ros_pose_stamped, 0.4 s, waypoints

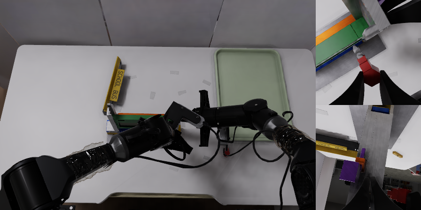R 297 -79 149, 12 79 -60, -98 1 -18, 0. L 242 -32 158, 22 -15 -96, -52 -85 2, 16. Camera 32 2 929, 37 0 -93, 2 -100 1
right_pose: {position: {x: 0.2965, y: -0.0786, z: 0.1494}, orientation: {x: -0.658, y: 0.608, z: 0.248, w: 0.369}}
right_gripper: {position: 0.0000}
left_pose: {position: {x: 0.2419, y: -0.0320, z: 0.1584}, orientation: {x: 0.954, y: -0.267, z: 0.128, w: 0.044}}
left_gripper: {position: 0.0162}

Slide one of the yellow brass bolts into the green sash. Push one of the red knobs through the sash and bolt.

right_pose: {position: {x: 0.2964, y: -0.0786, z: 0.1494}, orientation: {x: -0.658, y: 0.608, z: 0.248, w: 0.369}}
left_pose: {position: {x: 0.2462, y: -0.0297, z: 0.1572}, orientation: {x: 0.955, y: -0.263, z: 0.128, w: 0.044}}
left_gripper: {position: 0.0000}
